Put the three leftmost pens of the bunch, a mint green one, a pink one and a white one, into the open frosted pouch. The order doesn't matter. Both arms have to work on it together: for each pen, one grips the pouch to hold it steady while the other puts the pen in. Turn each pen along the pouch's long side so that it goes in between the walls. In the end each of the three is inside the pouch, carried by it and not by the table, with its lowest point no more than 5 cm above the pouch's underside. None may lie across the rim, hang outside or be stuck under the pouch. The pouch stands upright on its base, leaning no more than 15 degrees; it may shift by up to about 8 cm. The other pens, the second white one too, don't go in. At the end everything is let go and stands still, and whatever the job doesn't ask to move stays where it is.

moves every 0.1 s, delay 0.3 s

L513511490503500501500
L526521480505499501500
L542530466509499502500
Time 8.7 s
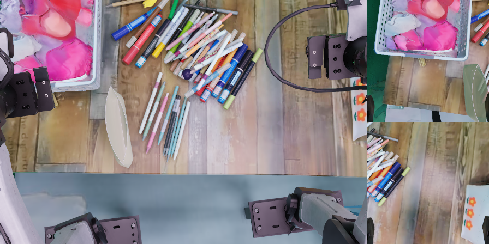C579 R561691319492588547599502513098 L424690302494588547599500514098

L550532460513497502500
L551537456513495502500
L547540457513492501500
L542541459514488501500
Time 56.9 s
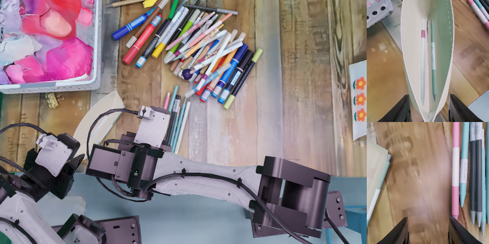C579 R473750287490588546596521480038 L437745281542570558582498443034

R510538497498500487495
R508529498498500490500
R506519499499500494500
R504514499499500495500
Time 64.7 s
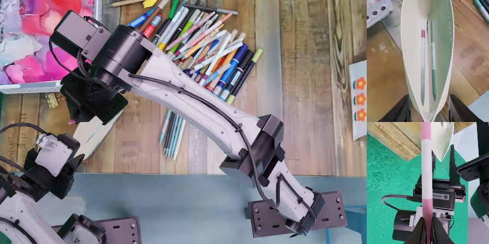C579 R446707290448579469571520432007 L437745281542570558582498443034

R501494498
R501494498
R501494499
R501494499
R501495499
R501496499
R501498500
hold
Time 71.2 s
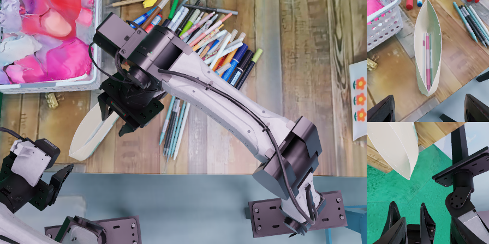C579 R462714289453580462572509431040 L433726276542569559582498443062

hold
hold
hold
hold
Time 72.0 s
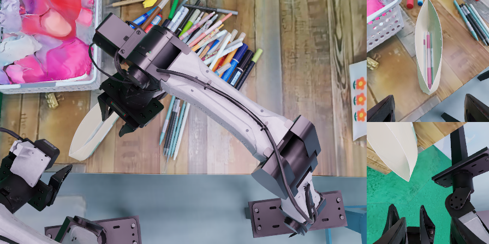C579 R462715289454580462572509431040 L433726275541570559582499443062

hold
hold
hold
hold
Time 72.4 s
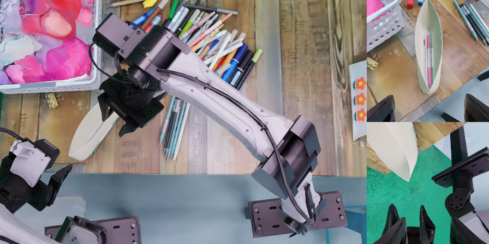C579 R462715289454580462572508431040 L433726275541570559582499443062

done
